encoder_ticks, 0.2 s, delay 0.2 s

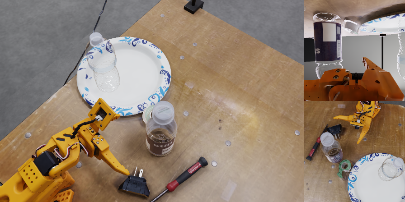R joints 8 -105 93 30 -89, 188 -34 101, 94 -13 -32, 15 99 2, 114. Camera 79 -204 577, 36 29 -89, 64 -77 1
2138,857,3103,2392,1040,114

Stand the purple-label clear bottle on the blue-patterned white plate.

2203,1019,2962,2296,1049,84
